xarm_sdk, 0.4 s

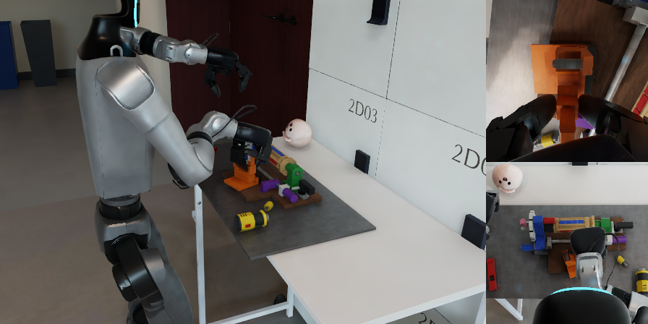R 292 -8 65, 1 0 -100, 95 32 1, 18, tips -14 72 126, -15 100 124, -50 44 59. L 321 213 199, 16 -4 -99, 95 -25 17, 51, tips 13 53 125, 14 113 132, 46 41 54. Camera -90 -920 514, 34 85 -40, 93 -37 1
right.set_servo_cartesian([292.0, -8.3, 65.2, 179.7, 0.4, 108.4])
right.set_gripper_position(165)
right.move_thumb(-14.4, 72.5, 125.7)
right.move_index(-14.9, 100.2, 123.8)
right.move_middle(-50.2, 43.9, 58.6)
left.set_servo_cartesian([320.8, 213.4, 199.1, 170.5, 0.0, 75.4])
left.set_gripper_position(460)
left.move_thumb(12.7, 52.5, 125.0)
left.move_index(14.1, 112.9, 131.9)
left.move_middle(46.0, 40.5, 54.2)

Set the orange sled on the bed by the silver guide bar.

right.set_servo_cartesian([290.1, -8.7, 65.7, 179.7, 0.3, 104.9])
right.set_gripper_position(0)
right.move_thumb(-14.4, 72.6, 125.7)
right.move_middle(-50.2, 43.9, 58.4)
left.set_gripper_position(499)
left.move_thumb(12.6, 52.8, 125.0)
left.move_index(14.0, 112.4, 131.9)
left.move_middle(46.0, 40.5, 54.1)
